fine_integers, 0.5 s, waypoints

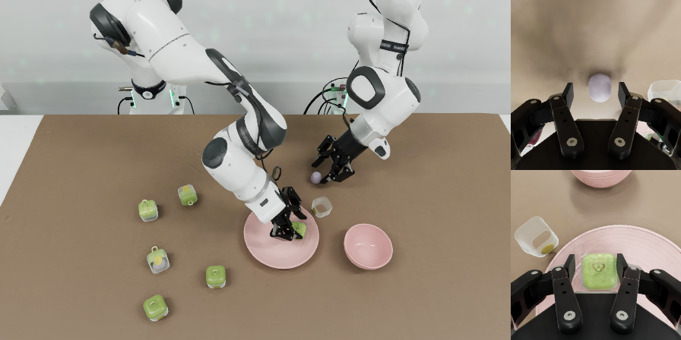R 614 84 42, 10 62 -78, 95 -30 -11, 54. L 431 162 31, 15 -55 -82, 97 26 0, 60. Camera 1042 -65 880, -59 3 -81, 3 100 2
61372,8442,4203,-21181,-14890,-6348,5376,43132,16178,3095,15894,20807,-5018,6037

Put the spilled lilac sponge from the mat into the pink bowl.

61311,8425,4285,-21154,-14900,-6390,5371,44015,15495,2163,16144,20493,-5198,6011
